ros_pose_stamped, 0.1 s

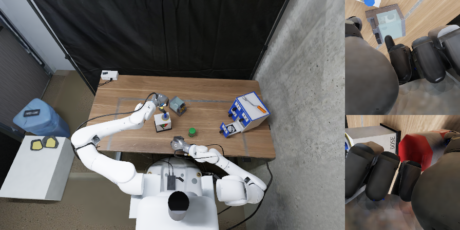R 359 -8 63, 61 -20 -77, -42 -90 -10, 46, tips -62 -138 229, -59 -196 229, -27 -140 130, -8 -146 122, 9 -152 116. L 531 98 251, -1 0 -100, 100 -8 -1, 42, tips -63 146 219, -63 199 219, -28 152 127, -8 157 118, 9 162 111. Camera -86 39 1314, 47 1 -88, 3 -100 1
right_pose: {position: {x: 0.3589, y: -0.0081, z: 0.0629}, orientation: {x: 0.915, y: -0.218, z: 0.339, w: 0.028}}
right_gripper: {position: 0.0459}
right_thumb: {thumb_x: -0.0616, thumb_y: -0.1379, thumb_z: 0.2289}
right_index: {index_x: -0.0588, index_y: -0.1961, index_z: 0.2285}
right_middle: {middle_x: -0.0273, middle_y: -0.1398, middle_z: 0.1304}
right_ring: {ring_x: -0.0078, ring_y: -0.1463, ring_z: 0.1217}
right_little: {little_x: 0.0089, little_y: -0.1515, little_z: 0.1159}
left_pose: {position: {x: 0.5311, y: 0.0977, z: 0.2513}, orientation: {x: -0.735, y: -0.678, z: 0.003, w: 0.004}}
left_gripper: {position: 0.0422}
left_thumb: {thumb_x: -0.0629, thumb_y: 0.1457, thumb_z: 0.2190}
left_index: {index_x: -0.0634, index_y: 0.1990, index_z: 0.2193}
left_middle: {middle_x: -0.0278, middle_y: 0.1517, middle_z: 0.1267}
left_ring: {ring_x: -0.0084, ring_y: 0.1574, ring_z: 0.1177}
left_little: {little_x: 0.0092, little_y: 0.1621, little_z: 0.1113}

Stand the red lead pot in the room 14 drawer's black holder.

right_pose: {position: {x: 0.3619, y: -0.0071, z: 0.0669}, orientation: {x: 0.913, y: -0.219, z: 0.342, w: 0.025}}
right_gripper: {position: 0.0000}
left_gripper: {position: 0.0438}
left_thumb: {thumb_x: -0.0628, thumb_y: 0.1462, thumb_z: 0.2190}
left_index: {index_x: -0.0632, index_y: 0.1987, index_z: 0.2193}
